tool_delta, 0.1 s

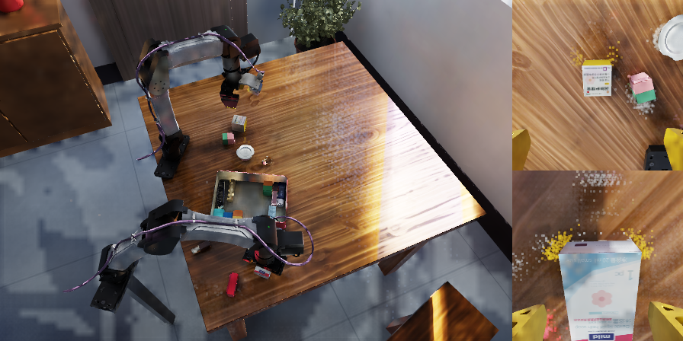R 20 1050 343, 1 100 5, 91 1 -41, 66. L -74 911 908, 9 100 -2, -24 0 -97, 93. Camera 1084, -1 84 54, 100 1 0

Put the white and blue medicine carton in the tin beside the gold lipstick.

R501502508498501500499 L500500500500500500501
